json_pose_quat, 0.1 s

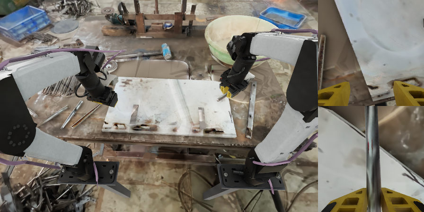R 312 -252 80, -1 3 -100, -81 -59 -1, 14. L 250 252 90, 9 -6 -99, -29 -96 3, 46. Camera -124 8 607, 57 4 -82, 3 -100 -3
{"right": {"position": [0.312, -0.252, 0.080], "rotation": [0.010, -0.891, 0.454, 0.012], "gripper": 0.014}, "left": {"position": [0.250, 0.252, 0.090], "rotation": [0.022, 0.988, -0.147, 0.051], "gripper": 0.046}}

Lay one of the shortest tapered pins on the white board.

{"right": {"position": [0.302, -0.214, 0.082], "rotation": [0.015, -0.940, 0.342, 0.001], "gripper": 0.000}, "left": {"position": [0.255, 0.269, 0.093], "rotation": [0.025, 0.980, -0.194, 0.045]}}
